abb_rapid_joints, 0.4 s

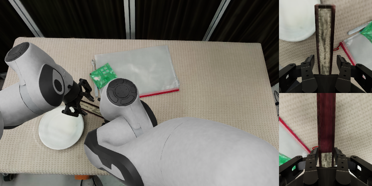R joints 14 9 27 -145 8 164 98, 377 85 101, 7 20 -98, -94 35 0, 32. L joints 10 1 -13 -147 -29 138 -94, 410 173 109, -12 -32 -94, 94 -35 0, 48. Camera 188 -16 860, 35 -1 -94, 3 -100 2
T_ROB_R: MoveAbsJ [13.5,8.6,26.8,-145.5,7.6,163.6,98.0], vmax, fine, tool0;
T_ROB_R: g_MoveTo 32.5;
T_ROB_L: MoveAbsJ [9.6,1.3,-13.1,-147.3,-29.2,138.5,-94.3], vmax, fine, tool0;
T_ROB_L: g_MoveTo 48.2;

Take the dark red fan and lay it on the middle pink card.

T_ROB_R: MoveAbsJ [13.1,8.3,27.1,-145.5,8.1,163.2,97.0], vmax, fine, tool0;
T_ROB_R: g_MoveTo 0.4;
T_ROB_L: MoveAbsJ [10.6,-1.3,-12.2,-146.7,-28.1,135.3,-93.7], vmax, fine, tool0;
T_ROB_L: g_MoveTo 46.1;
